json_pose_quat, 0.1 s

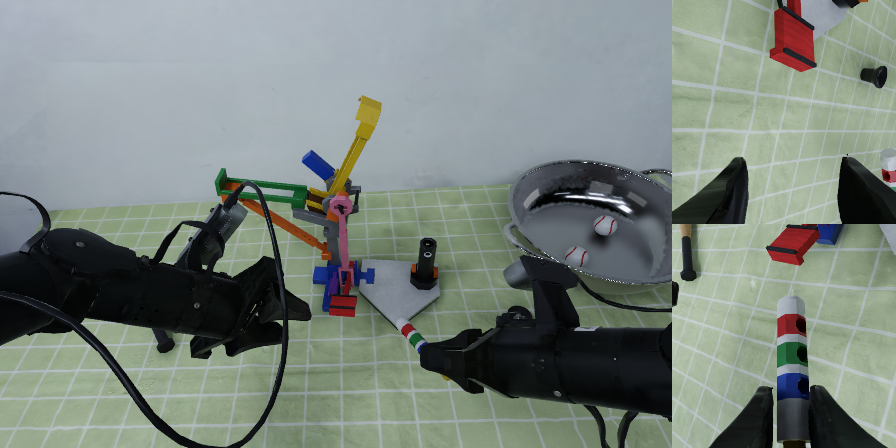R 219 -67 149, 41 66 -63, 31 -75 -59, 13. L 268 93 148, 23 -67 -70, 20 -67 71, 38. Camera 13 14 547, 71 4 -70, 0 -100 -7
{"right": {"position": [0.219, -0.067, 0.149], "rotation": [0.346, -0.900, -0.074, -0.254], "gripper": 0.013}, "left": {"position": [0.268, 0.093, 0.148], "rotation": [0.381, 0.911, 0.139, 0.071], "gripper": 0.038}}

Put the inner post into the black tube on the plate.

{"right": {"position": [0.210, -0.035, 0.160], "rotation": [0.394, -0.888, -0.139, -0.195], "gripper": 0.000}, "left": {"position": [0.260, 0.094, 0.150], "rotation": [0.408, 0.890, 0.202, 0.023]}}
